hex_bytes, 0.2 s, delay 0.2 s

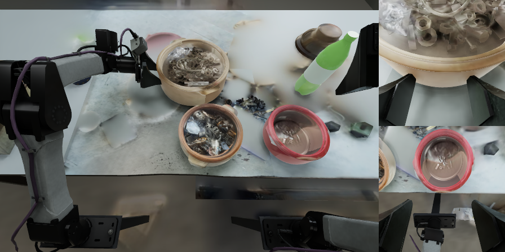R 353 266 221, -1 89 45, 100 2 -1, 87. L -125 495 484, 94 28 20, 21 -3 -98, 73. Camera 564, 0 89 45, 100 0 0

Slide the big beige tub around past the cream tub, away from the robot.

8008008008008008000008317C78C57B57FF7ED2BB
